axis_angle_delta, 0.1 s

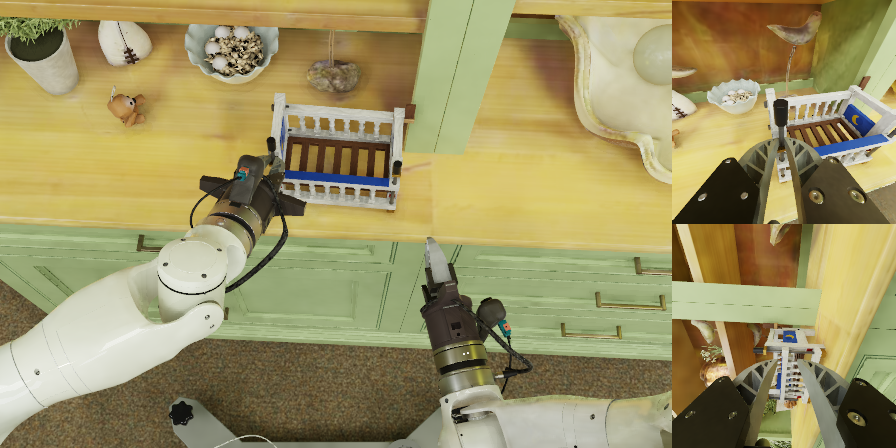R 463 -165 90, 98 18 -1, 0 -4 -100, 22. L 577 68 145, 85 -23 -47, -27 -96 -2, 5. Camera 85 -26 1048, 40 0 -92, 0 -100 0

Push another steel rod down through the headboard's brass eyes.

right gripper: 2.2
left position: 0.4 -0.2 0.0; rotation: 0.61 -0.79 0.01 0.6; gripper: 0.0
